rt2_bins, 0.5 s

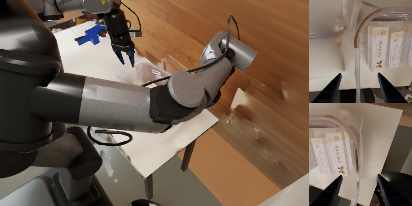R 467 -228 184, -6 24 -97, 23 -94 -24, 60. L 385 129 187, 6 -24 -97, 22 -94 24, 61. Camera 28 -535 806, 39 50 -77, 79 -61 0

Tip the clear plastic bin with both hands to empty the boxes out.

0 125 138 95 129 128 128 103 130 120 95 128 128 128 103
